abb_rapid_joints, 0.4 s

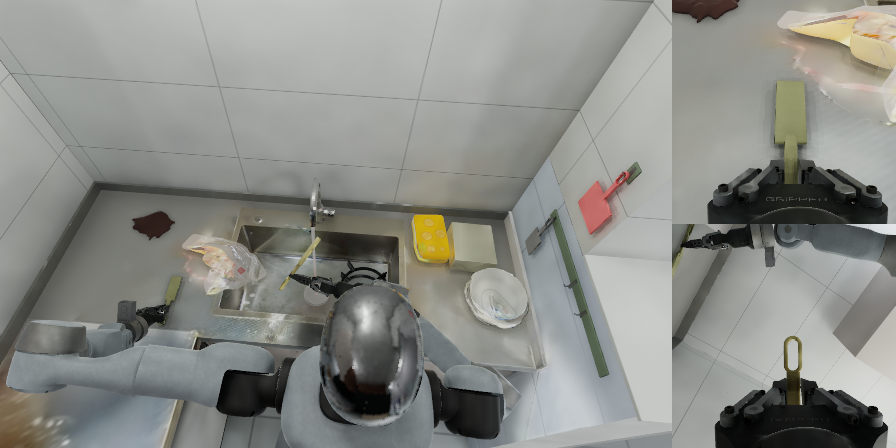R joints -53 62 -17 121 -88 26 7, 308 183 514, 13 98 17, -54 -7 84, 14. L joints 53 18 55 -91 -101 -19 18, 304 647 216, 66 -1 -75, 1 -100 2, 14. Camera -149 42 1443, 57 3 -82, 8 -100 2
T_ROB_R: MoveAbsJ [-52.9,62.4,-17.2,120.6,-87.8,26.4,7.2], vmax, fine, tool0;
T_ROB_R: g_MoveTo 14.0;
T_ROB_L: MoveAbsJ [53.0,18.1,55.4,-90.6,-100.9,-18.9,18.1], vmax, fine, tool0;
T_ROB_L: g_MoveTo 14.0;

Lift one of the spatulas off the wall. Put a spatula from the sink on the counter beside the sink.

T_ROB_R: g_MoveTo 0.0;
T_ROB_L: MoveAbsJ [53.2,18.1,55.2,-90.8,-100.1,-18.3,17.3], vmax, fine, tool0;
T_ROB_L: g_MoveTo 29.1;
